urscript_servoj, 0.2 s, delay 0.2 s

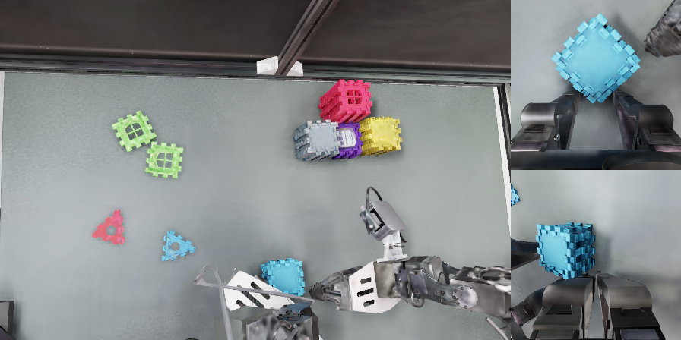R joints -15 13 38 62 9 13, 78 -37 29, 0 59 -81, 6 -81 -58, 0. L joints 6 26 14 7 45 131, 65 43 13, 9 -7 -99, -67 -74 -1, 35. Camera 144 192 713, 16 -20 -96, -5 -98 20
servoj([-0.2608, 0.2290, 0.6611, 1.0776, 0.1544, 0.2312]) # right
rq_move(255) # right
servoj([0.1088, 0.4483, 0.2457, 0.1217, 0.7799, 2.2872]) # left
rq_move(95) # left

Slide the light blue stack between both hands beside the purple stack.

servoj([-0.2748, 0.2386, 0.6724, 1.1016, 0.1545, 0.2080]) # right
servoj([0.1111, 0.4538, 0.2328, 0.1225, 0.7768, 2.2892]) # left
rq_move(99) # left
